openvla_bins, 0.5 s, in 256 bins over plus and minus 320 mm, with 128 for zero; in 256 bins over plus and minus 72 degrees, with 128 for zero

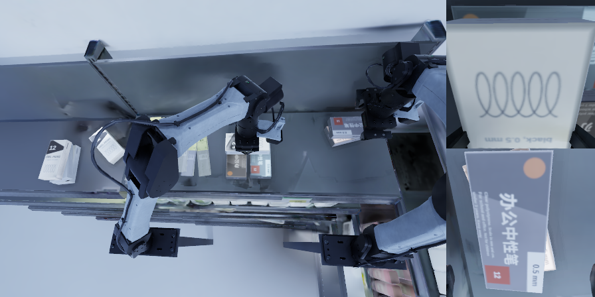R 408 -78 647, 10 28 96, -2 96 -28, 97. L 76 -20 701, 9 40 91, -4 92 -39, 63. Camera 710, -10 -39 -92

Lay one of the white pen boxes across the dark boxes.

128 128 128 128 128 128 255 129 131 134 128 128 127 79
